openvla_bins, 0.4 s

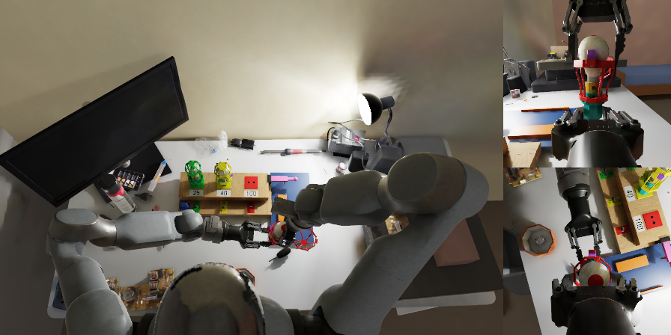R 95 207 1165, -20 38 90, 26 -87 42, 70. L 81 239 1239, 97 17 18, -7 90 -44, 34. Camera 1305, 2 -44 -90

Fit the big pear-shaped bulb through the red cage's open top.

127 127 129 130 115 86 74 128 128 128 128 128 128 0
